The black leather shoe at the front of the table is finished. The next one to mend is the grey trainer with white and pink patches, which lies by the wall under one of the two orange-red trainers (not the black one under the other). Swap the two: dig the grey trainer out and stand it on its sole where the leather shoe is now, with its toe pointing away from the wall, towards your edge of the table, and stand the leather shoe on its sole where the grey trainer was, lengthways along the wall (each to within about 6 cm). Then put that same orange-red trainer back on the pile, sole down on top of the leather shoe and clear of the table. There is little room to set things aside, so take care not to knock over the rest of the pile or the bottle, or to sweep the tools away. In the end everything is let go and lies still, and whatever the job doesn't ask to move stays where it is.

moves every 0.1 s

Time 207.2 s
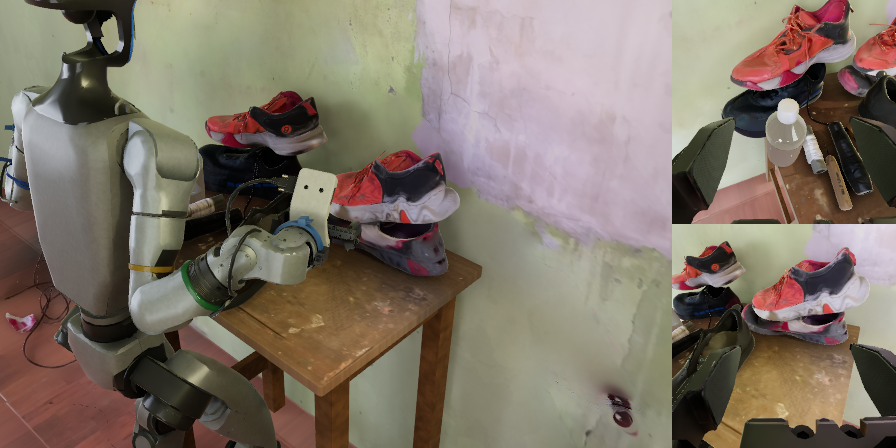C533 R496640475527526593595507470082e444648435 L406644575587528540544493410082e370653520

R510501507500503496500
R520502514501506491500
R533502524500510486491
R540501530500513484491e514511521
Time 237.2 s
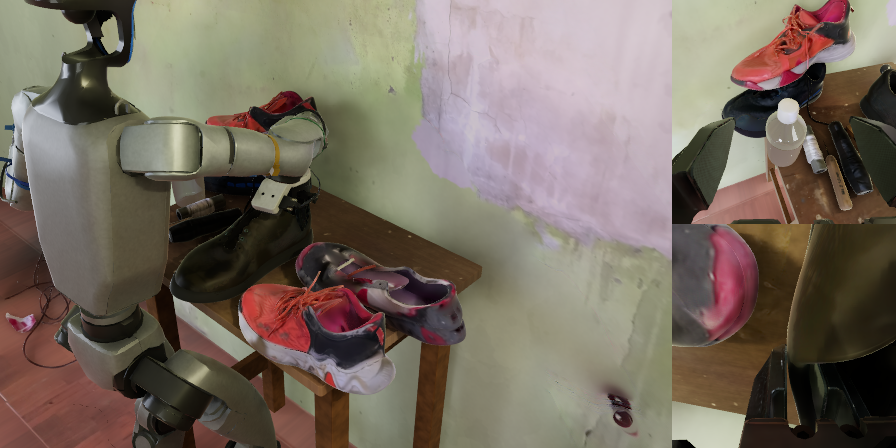C533 R482679529508600497415508551014e481621492 L406644575587529540544493410082e370653520

R501480503
R499489503
R500495501
R501496501
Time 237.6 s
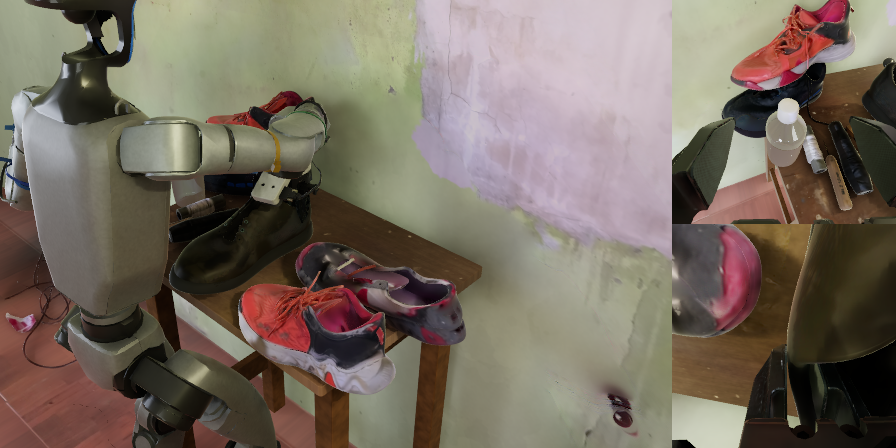C533 R482676530508600497414508551014e482619492 L406644575587529540544493410082e370653520

R501496502
R501496502
R500497501
R500498501
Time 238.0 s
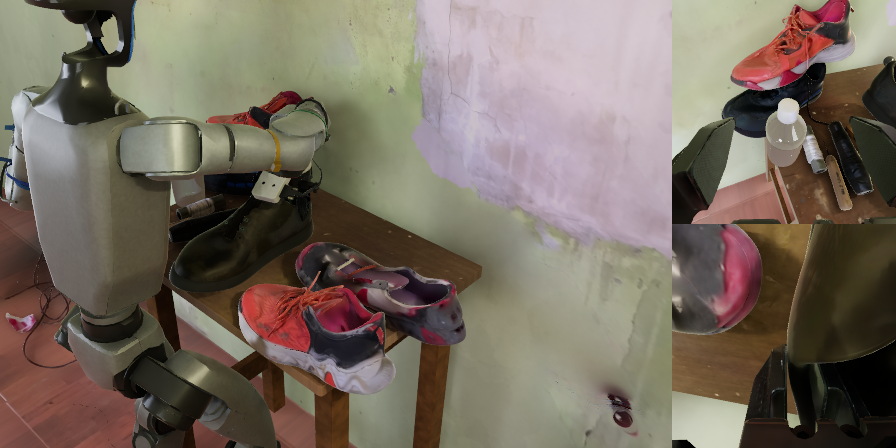C533 R482675530507600498414508551014e482619492 L406644575587529540544493410082e370653520

hold
hold
hold
hold
R505500500500505500490
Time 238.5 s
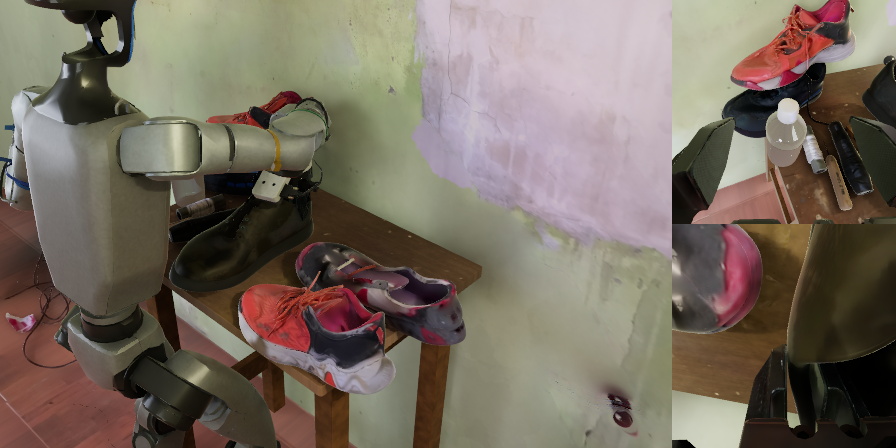C533 R483675530507600498415507551014e482619492 L406644575587529540544493410082e370653520

R511499499500511500490
R517498499501519500490
R521496498502524500490
R523496496502526501490
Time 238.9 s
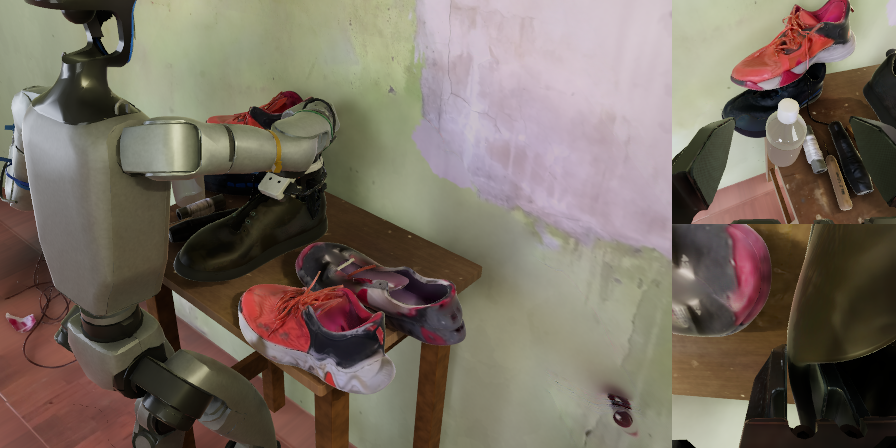C533 R488674529508600498427507568014e483618490 L406644575587529540544493410082e370653520

R523496496502526501490
R522496496502526502490
R522496496502526502490
R523497495503527501490
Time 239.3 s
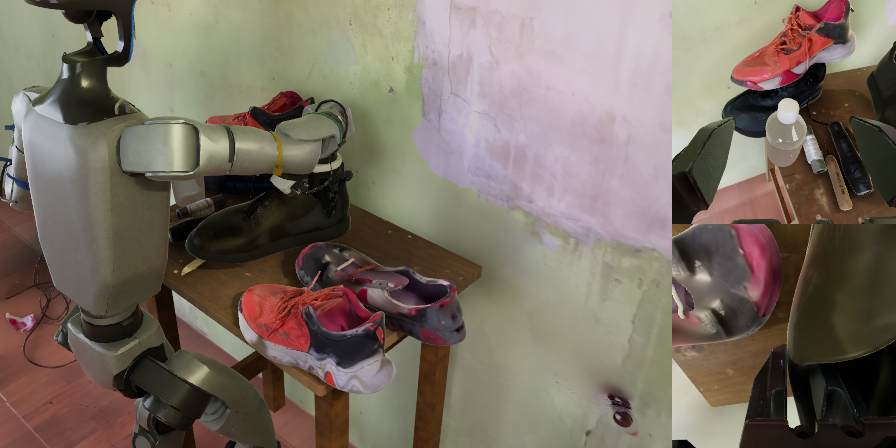C533 R496673528506600498450505586014e484618488 L406644575587529540544493410082e370653520

R523497495503527501490
R523497495503527500490
R522497496504526501490
R523497493504527500490
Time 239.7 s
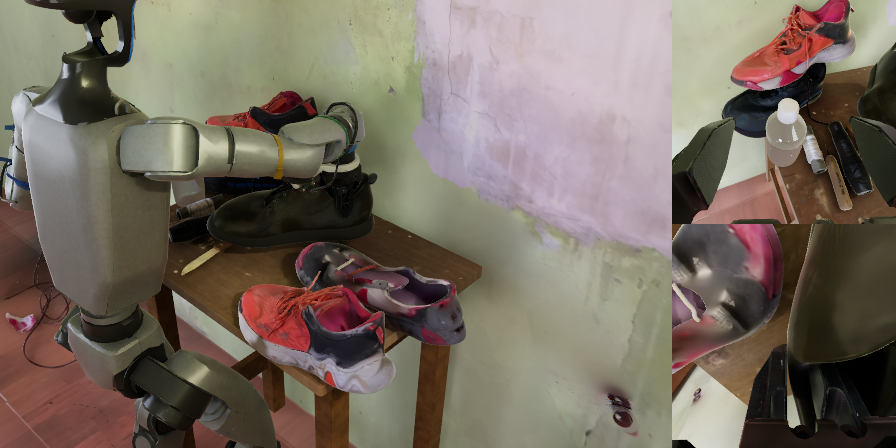C533 R503672527506600500478501598014e486618486 L406644575587529540544493410082e370653520

R524496492504527500490
R524496490504527500490
R524496490504526500490
R526497485503527500490
